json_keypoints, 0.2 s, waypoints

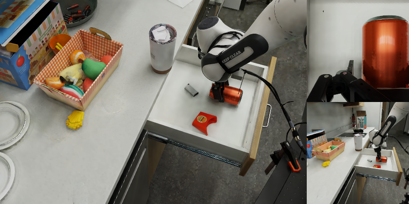R 491 -237 60, -32 -10 -94, -30 95 0, 82. Camera 274 493 1041, 35 -44 -83, -79 -62 0
{"arm": {"points": [529.9, -224.1, 173.1, 506.4, -285.3, 60.4, 475.8, -188.1, 60.1]}}

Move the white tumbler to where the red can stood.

{"arm": {"points": [524.0, -220.4, 216.1, 499.6, -279.6, 102.4, 469.7, -181.7, 104.0]}}
